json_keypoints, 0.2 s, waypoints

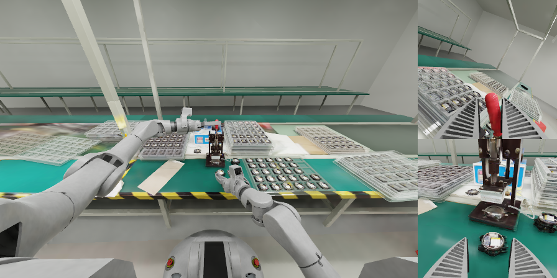R 410 -54 58, 86 27 -43, 30 -95 0, 67. L 579 -24 299, 37 -93 -8, -81 -37 45, 35. Base. Camera -121 25 597, 86 0 -50, 0 -100 0
{"right": {"points": [307.0, -86.7, 109.2, 397.4, -12.8, 57.7, 423.3, -95.7, 57.6]}, "left": {"points": [534.1, 87.1, 309.0, 556.2, -34.0, 311.2, 600.9, -13.9, 286.6]}, "base": [0.0, 0.0, 0.000]}

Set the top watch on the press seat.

{"right": {"points": [334.7, -91.3, 83.3, 422.3, -14.2, 31.8, 451.4, -95.7, 32.1]}, "left": {"points": [533.7, 86.9, 308.6, 556.2, -34.1, 310.4, 600.6, -13.9, 286.2]}, "base": [-0.4, -0.6, 0.000]}
